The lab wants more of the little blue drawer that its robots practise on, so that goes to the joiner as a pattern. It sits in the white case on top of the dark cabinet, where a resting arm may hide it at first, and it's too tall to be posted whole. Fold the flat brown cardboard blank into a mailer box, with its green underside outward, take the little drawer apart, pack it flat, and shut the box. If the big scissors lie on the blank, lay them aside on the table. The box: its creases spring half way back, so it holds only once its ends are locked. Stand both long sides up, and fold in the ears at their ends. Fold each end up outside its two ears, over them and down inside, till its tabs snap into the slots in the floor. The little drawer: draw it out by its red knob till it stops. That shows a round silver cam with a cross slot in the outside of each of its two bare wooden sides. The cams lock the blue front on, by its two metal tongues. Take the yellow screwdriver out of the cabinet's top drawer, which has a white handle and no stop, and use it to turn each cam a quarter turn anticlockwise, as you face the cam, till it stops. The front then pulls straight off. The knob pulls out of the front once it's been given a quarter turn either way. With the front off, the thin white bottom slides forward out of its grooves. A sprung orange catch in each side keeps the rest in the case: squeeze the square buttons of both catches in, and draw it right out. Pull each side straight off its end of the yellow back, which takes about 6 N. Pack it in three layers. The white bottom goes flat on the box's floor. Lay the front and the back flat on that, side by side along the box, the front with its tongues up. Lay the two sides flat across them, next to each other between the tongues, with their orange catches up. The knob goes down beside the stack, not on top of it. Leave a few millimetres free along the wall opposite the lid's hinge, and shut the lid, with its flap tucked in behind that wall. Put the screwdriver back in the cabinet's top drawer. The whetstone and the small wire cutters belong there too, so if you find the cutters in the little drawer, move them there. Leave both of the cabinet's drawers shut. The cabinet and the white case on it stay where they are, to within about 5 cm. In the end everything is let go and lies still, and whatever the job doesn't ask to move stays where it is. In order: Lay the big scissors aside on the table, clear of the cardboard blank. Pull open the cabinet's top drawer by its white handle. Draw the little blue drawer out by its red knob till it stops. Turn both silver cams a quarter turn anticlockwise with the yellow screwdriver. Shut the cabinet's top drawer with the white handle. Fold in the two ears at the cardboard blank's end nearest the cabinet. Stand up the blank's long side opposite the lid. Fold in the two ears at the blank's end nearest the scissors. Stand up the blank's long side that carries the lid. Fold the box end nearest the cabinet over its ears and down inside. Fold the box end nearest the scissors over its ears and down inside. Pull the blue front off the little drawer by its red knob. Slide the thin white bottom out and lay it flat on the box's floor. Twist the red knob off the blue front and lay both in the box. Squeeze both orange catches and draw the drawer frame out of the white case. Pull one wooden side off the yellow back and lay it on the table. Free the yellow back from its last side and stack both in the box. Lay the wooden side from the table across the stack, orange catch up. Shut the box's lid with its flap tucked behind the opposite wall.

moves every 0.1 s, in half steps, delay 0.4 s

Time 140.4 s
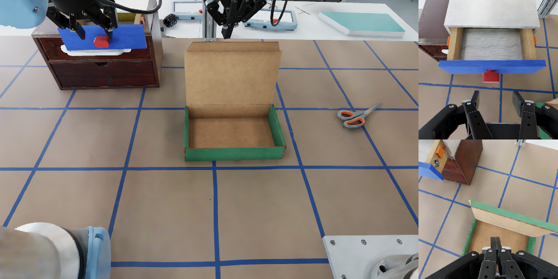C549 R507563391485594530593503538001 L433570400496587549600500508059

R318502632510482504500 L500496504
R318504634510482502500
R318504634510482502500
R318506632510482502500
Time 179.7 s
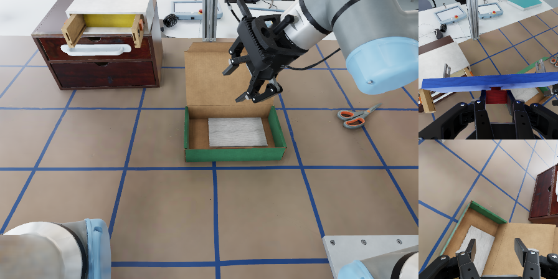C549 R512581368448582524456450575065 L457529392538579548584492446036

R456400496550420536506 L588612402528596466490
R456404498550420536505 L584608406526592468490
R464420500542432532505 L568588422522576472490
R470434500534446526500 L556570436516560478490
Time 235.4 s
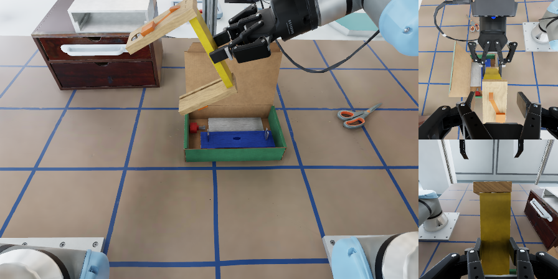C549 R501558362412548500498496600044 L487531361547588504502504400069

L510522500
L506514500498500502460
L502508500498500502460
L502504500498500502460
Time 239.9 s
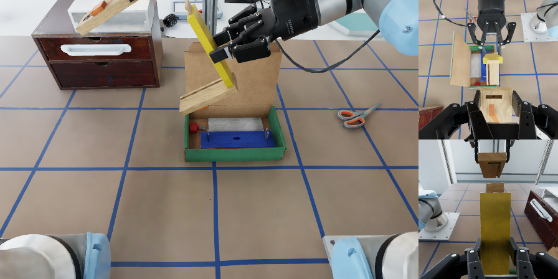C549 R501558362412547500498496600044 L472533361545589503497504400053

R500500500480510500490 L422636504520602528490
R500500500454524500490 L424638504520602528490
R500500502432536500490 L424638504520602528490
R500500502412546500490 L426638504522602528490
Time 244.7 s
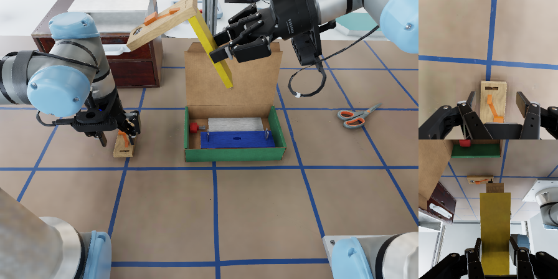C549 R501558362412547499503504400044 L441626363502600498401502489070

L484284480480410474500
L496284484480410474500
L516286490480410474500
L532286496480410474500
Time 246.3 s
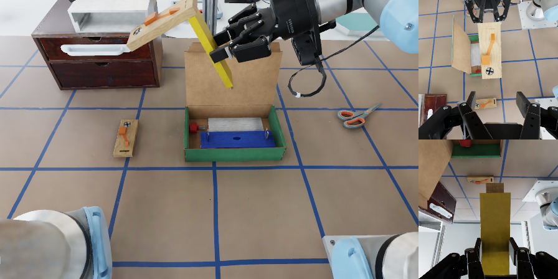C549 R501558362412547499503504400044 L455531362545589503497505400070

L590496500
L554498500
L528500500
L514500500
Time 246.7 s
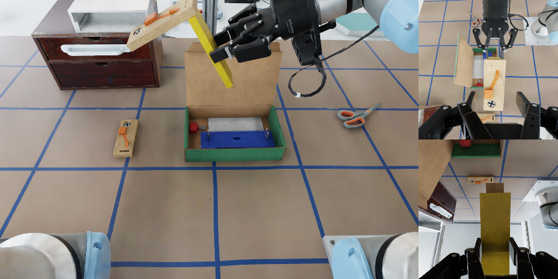C549 R501558362412547499503504400044 L476527362547588505503504400070

L506500502
hold
hold
hold
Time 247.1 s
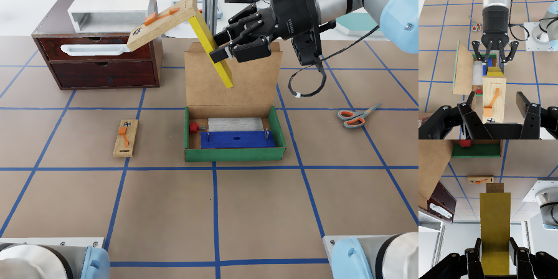C549 R501558362412547499503504400044 L484526362547588505503504400070

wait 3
L506512500
L512524500
L524548502
L534570502498502500500
L536572502
L534568502
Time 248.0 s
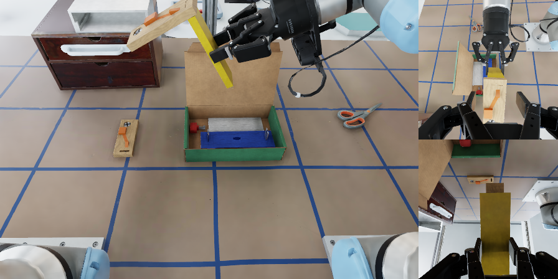C549 R501558362412547499503504400044 L485526363547588505503504400070

L528556500
L524546500
L516532500
L510522500
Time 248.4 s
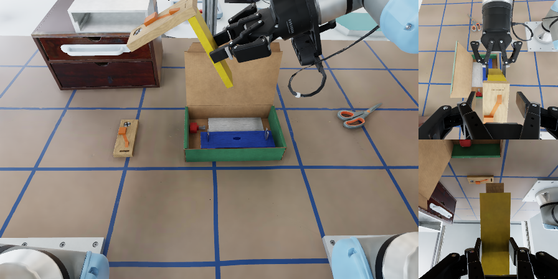C549 R501558362412547499503504400044 L488533363547588505503504400070

L506514498498500500460
L502508498498500500460
L502506498498500500460
L500504498
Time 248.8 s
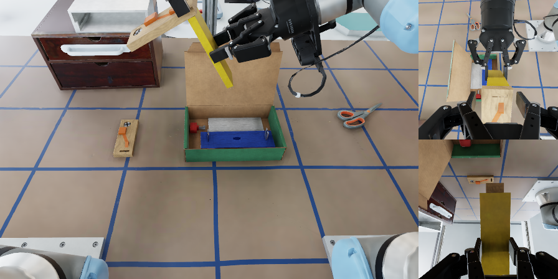C549 R501558362412547499503504400044 L491538363547588504502504400070

L500502500500500500460
L500502500500500500460
L500502500500500500460
hold
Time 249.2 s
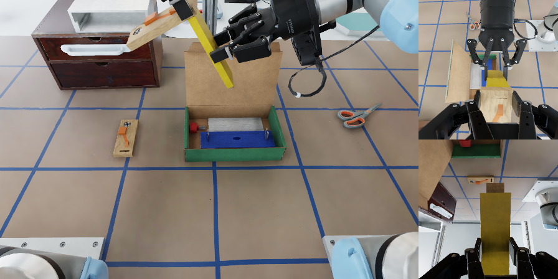C549 R501558362412547499503504400044 L492539363547588504502503400053

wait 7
L498496498
L496490498
L492486498
L490480498
L484468498
L478458498
L474448498
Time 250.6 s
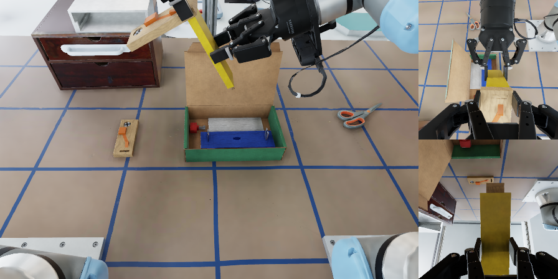C549 R501558362412548499503504400044 L491539363547588504502503400053

L474446498
L480456498
L486468498
L492480500
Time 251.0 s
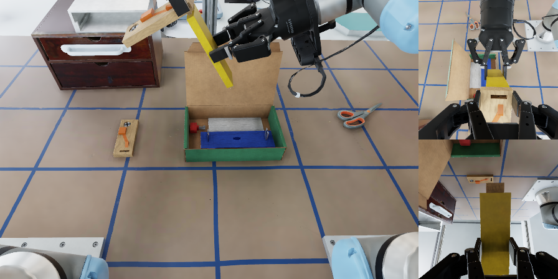C549 R501558362412547499503504400044 L490537363547588503502503400053

L494486500
L498492500
L500496500
hold
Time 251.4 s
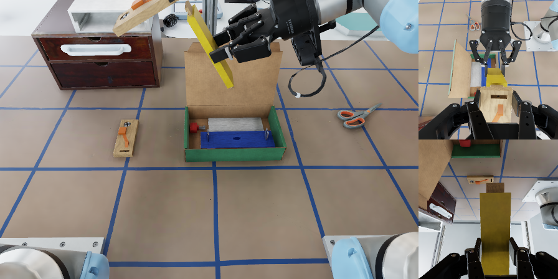C549 R501558362412547499503504400044 L487532363547588503502503400053

hold
hold
hold
L484502500
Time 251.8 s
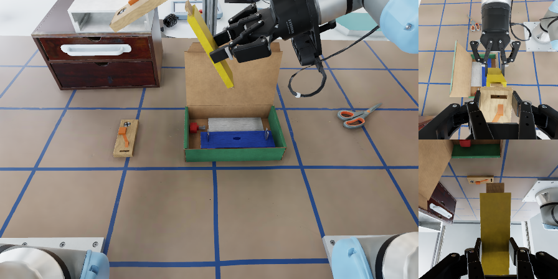C549 R501558362412547499503504400044 L487531363547588504502503400053

L466504498
L424508498
L386512496
R506510504502502492490 L380530496502516506490
R514520508504504484490 L386546496506532510490
R534546518510506464490 L406576496512556516490
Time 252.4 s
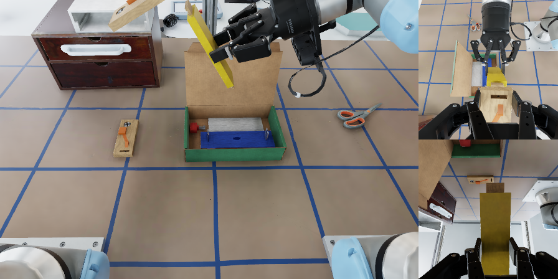C549 R501558362412547499503504400044 L485530363547588504502504400053

R550570526516510446490 L424600498516574520490
R568592534520512428490 L440620498520588524490
R582606540524514414490 L448634500520596526490
R588614546526516406490 L454640502522602528490
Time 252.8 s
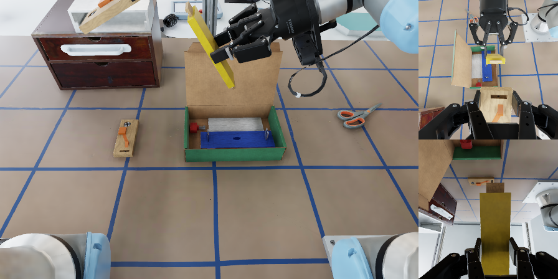C549 R501558363413549499503504400044 L474532363546589503499504400053

R592618550526518402490 L458644502522604530490
R584624554526518404490 L458646502522604530490
R578628556526518406490 L458646502522604530490
R562646564524514420490 L458646502522604530490
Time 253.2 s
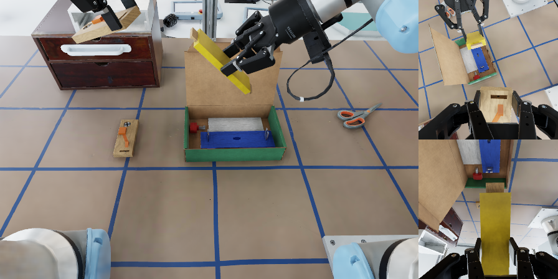C549 R508569366430571508501511401044 L464546363537593496463511408053

R548662570520512432490 L458646502522604530490
R532670572516510446490 L460644502522602530490
R520676570514508454490 L460640502522600528490
R512648558510506464490 L468618502518584524490
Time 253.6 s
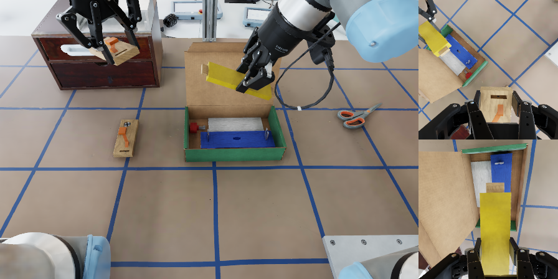C549 R519584372464591520501522402044 L459564363522597493426512433053

R506620544508504472490 L474596500514568520490
R504580528504502482490 L482564500508546514490
R502550516502502490490 L488540500504528508490
R502526508 L492522498502516504490
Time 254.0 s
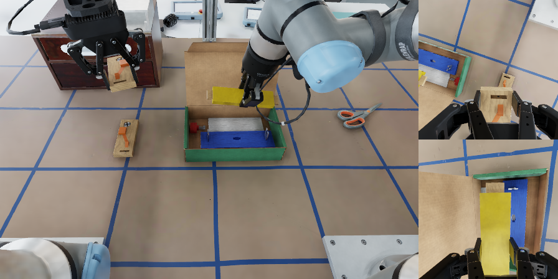C549 R523604381489595528502529404044 L455581364508600496404506471053

R500514504 L496512498500508502490
R500508502 L496506498
R500506500 L498504498
hold
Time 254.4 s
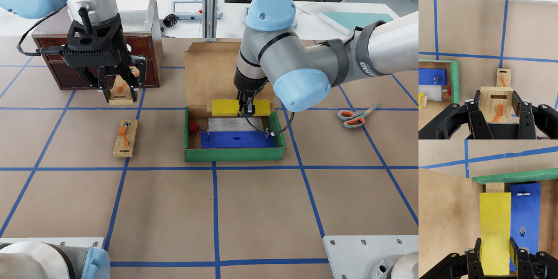C549 R524615385498595531504531405044 L452590364501600500400501493053

hold
hold
hold
hold
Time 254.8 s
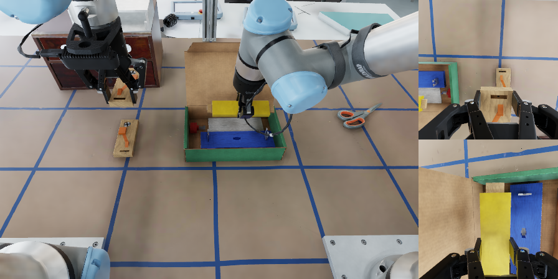C549 R524616386499595531504531405044 L452591364500600500400500496053

hold
R500510502
R502522506
R502542514
R502558520
R502570524
R502576526
R502570522
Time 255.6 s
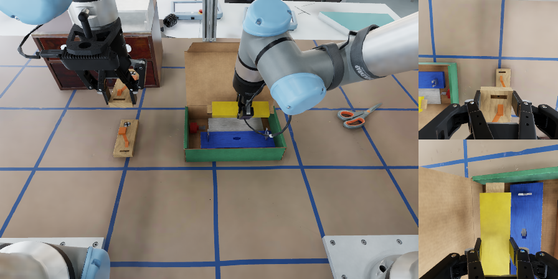C549 R524617386499595531504531405044 L452591364500600500400500496053

R502560516
R502548510
R500538506
R500526504500500500514
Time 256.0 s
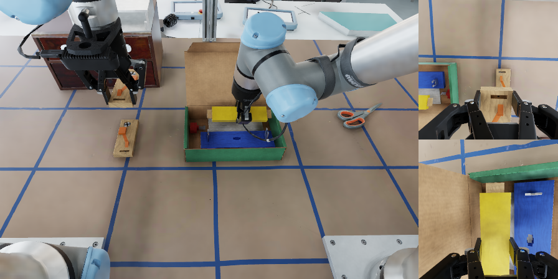C549 R524625389499595531504531405044 L452591364500600500400500496053

R500516502500500500506
R500510502500500500506
R500506500500500500506
R502502500500500500506
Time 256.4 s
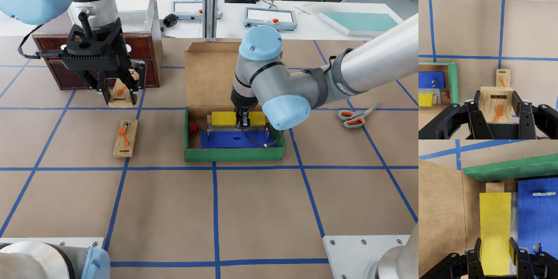C549 R524631390499595531504531405044 L452591364500600500400500496053

hold
hold
hold
hold
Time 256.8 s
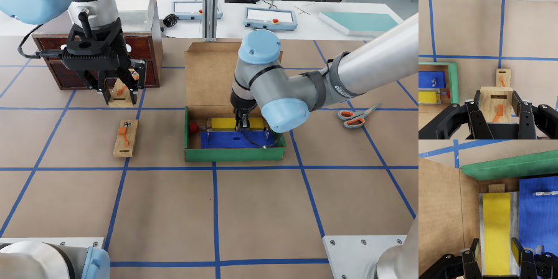C549 R524633390499595531504531405052 L452591364500600500400500496053

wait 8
R498486498
R498472498
R500438486
R500408476
R508378464
R514358456
R548370454 L514502502
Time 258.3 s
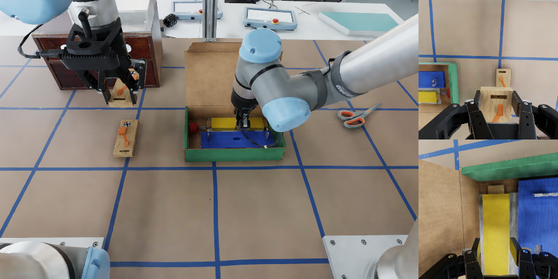C549 R524631390499595531504531405050 L452591364500600500400500496053

R582390454 L528504502
R630414456500500500506 L570510504
R666434454500500500506 L606516506
R688440462500500500510 L644522508
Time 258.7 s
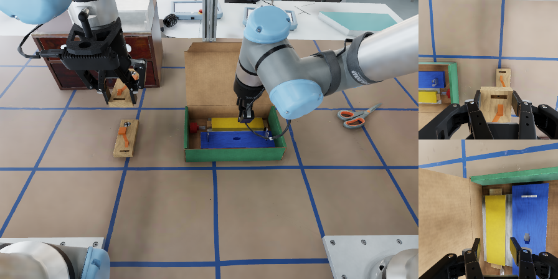C549 R525618386499595531504531405050 L452591364500600500400500496053

R700442468500500500510 L672528508
R698430486484500498516 L690530508
R694418502468500498513 L702532508
R686402522452500498520 L708534508
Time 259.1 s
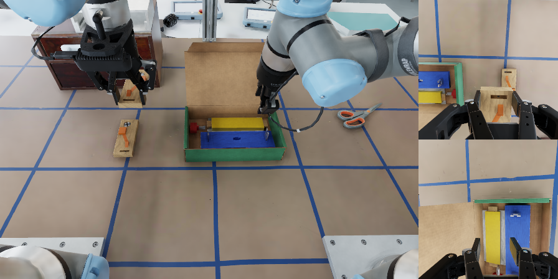C549 R538606381499595531504531405051 L459592364500600500400500496053

R680384540442500498517 L710534508
R668380548438500498521 L710536508
R660380552438500500516 L710536508
R630400544448500500515 L694546506
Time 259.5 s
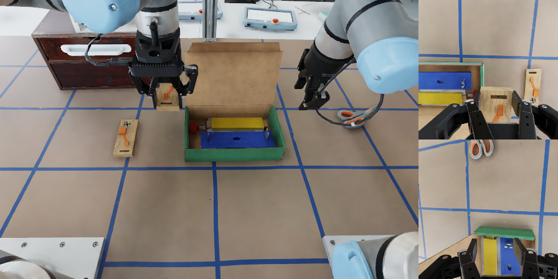C549 R562598379499597525504525403062 L481595365500600500400500496053

R604420536458500500510 L678554506
R568448522472500500507 L650580504
R542468514484500500500 L626602502
R522484508492500500500 L592600502
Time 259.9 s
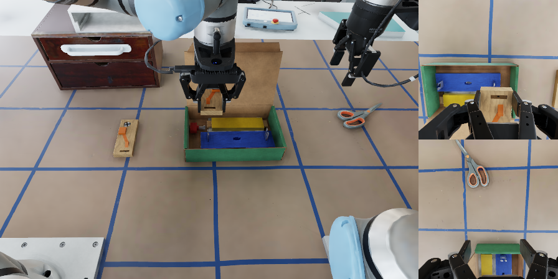C549 R583585385500600501504501400079 L506599367500600500400500496053

R512492504 L566592500
R506498502 L542564500
L524542500
L512522500
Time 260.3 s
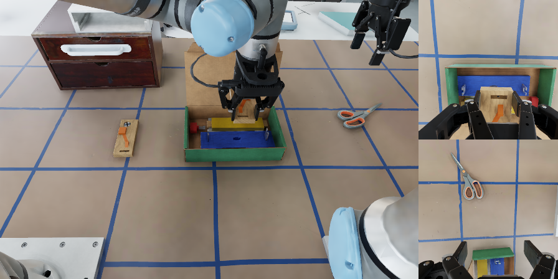C549 R592577388500599487504487401088 L525607367500600500400500496053

L506512502
L502506502
L502504502
hold
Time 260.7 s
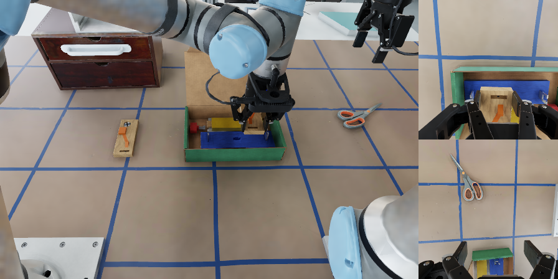C549 R594576388500599486504486401088 L531616367500600500400500496053

hold
hold
hold
hold
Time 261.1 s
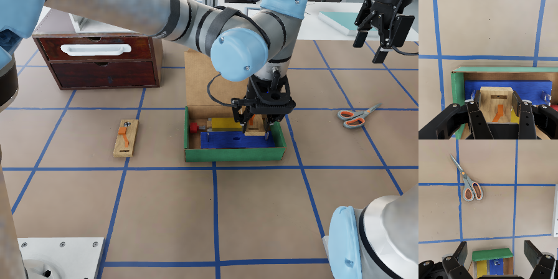C549 R594576388500599486504486401088 L532617367500600500400500496053

L500514498
L500528498
L500556498
L500582496
L500580496
L498572496
L498558496
L498546496
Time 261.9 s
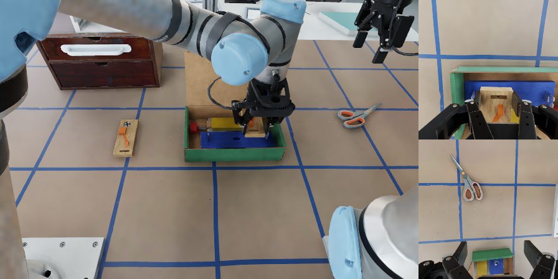C549 R594576388500599486504486401088 L532620368500600500400500496053

L498532498
L498520498
L498512498500500500514
L498506498500500500506
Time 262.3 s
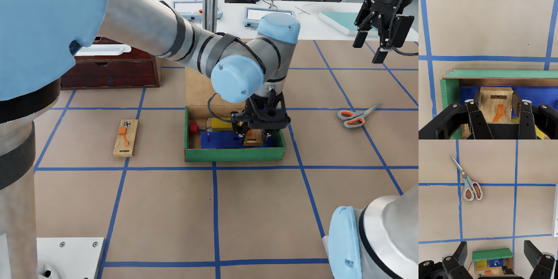C549 R594576388500599486504486401088 L532629367500600500400500496053

L498504498500500500506
L498504498500500500506
hold
hold
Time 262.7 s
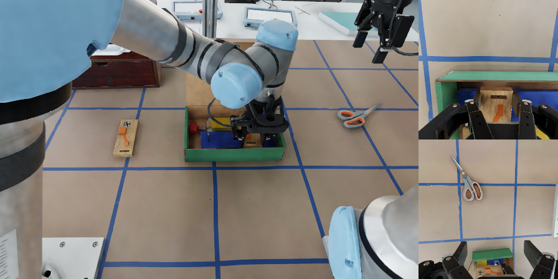C549 R594576388500599486504486401088 L532631367500600500400500496053

hold
hold
hold
hold
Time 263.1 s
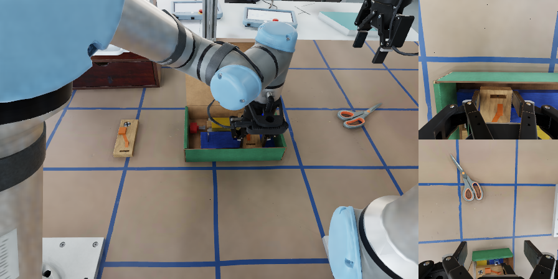C549 R594576388500599486504486401088 L532632367500600500400500496058

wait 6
L500482500
L500468500
L494428500
L488394500
L470384502500500500507
L454384504500500500507
L412412510500500500508
L376438514500500500508
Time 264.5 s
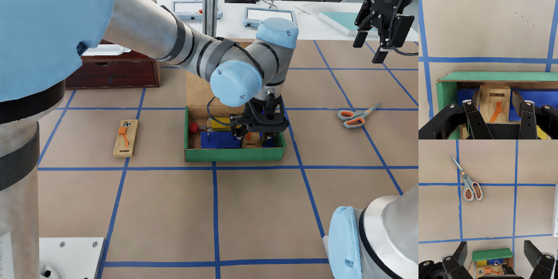C549 R594576388500599486504486401088 L532629367500600500400500496058

L338466518
L312484518
L296496520
L288500522
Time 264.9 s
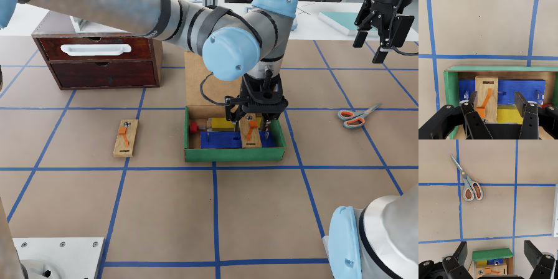C549 R594576388500599486504486401088 L526615368500600500400500496065

L284504522
L284504522
L284504520
L284504520
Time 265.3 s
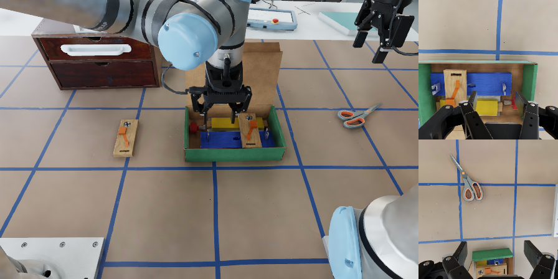C549 R594576388500599486504486401088 L505612370500600500400500496066

L292508520500500500505
L298512518500500500505
L324536512500500500506
L348556508500500500506
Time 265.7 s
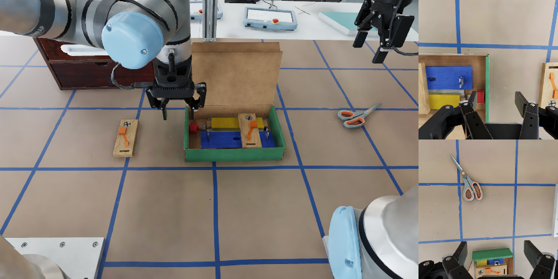C549 R594576388500599486504486401088 L478613374500600500400500496066

L386564504
L414564500
L446550498
L468534498
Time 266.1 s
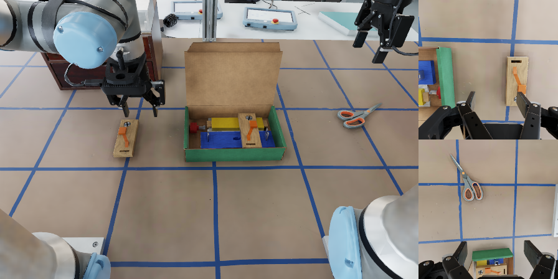C549 R594576388500599486504486401088 L454615376500600499400500496071

L484520498
L494510498
L498506498
hold
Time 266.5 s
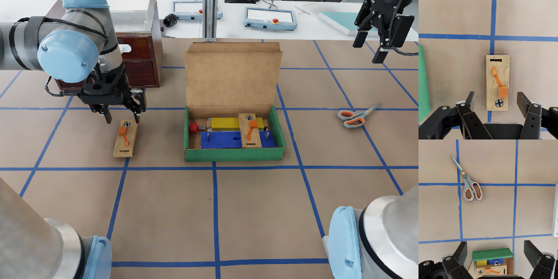C549 R594576388500599486504486401088 L443621377500600500400500496072

hold
hold
hold
hold
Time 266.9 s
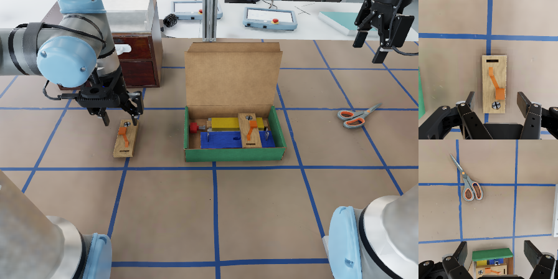C549 R594576388500599486504486401088 L441623377500600500400500496072

L500510502
L500524502
L500550504500498500494
L502574506500498500494
L502576504500498500494
L502572504
L500560502
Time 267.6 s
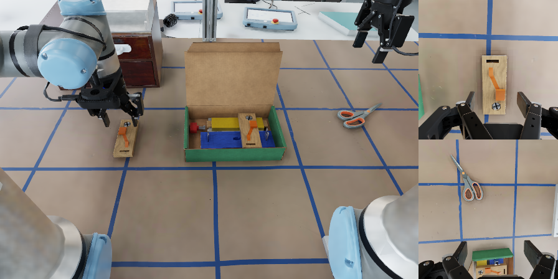C549 R594576388500599486504486401088 L441625377500600500400500496072

L500548502
L500532500
L500520500
L500512500500500500460
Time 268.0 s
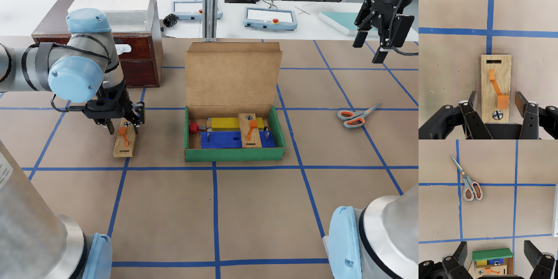C549 R594576388500599486504486401088 L441633377500600499400500495066

L500506500500500500460
L500504500500500500460
hold
L500500500500500500460
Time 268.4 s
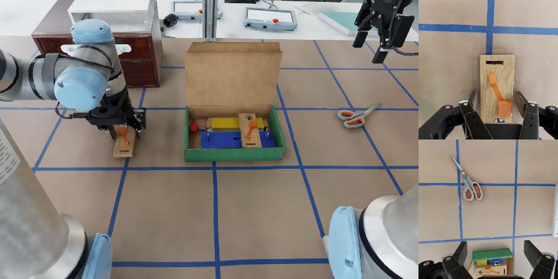C549 R594576388500599486504486401088 L441638377500600499400500495066

L500500500500500500460
L500500500500500500460
hold
hold
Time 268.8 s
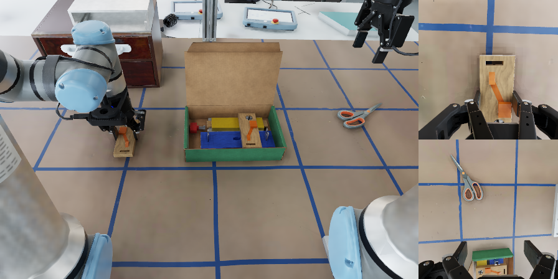C549 R594576388500599486504486401088 L441638377500600500400500495053

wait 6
L502486498
L502470498
L506428498
L510388502
L524366504
L536354504
L568376504
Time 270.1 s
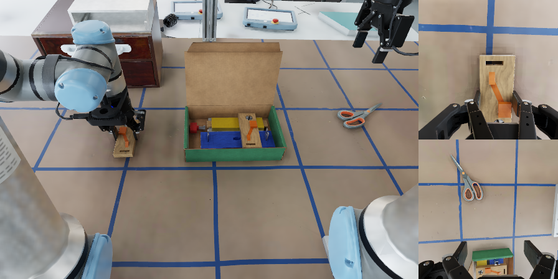C549 R594576388500599486504486401088 L441637377500600499400500495053

L596400504
L636432504
L666456506
L688472506
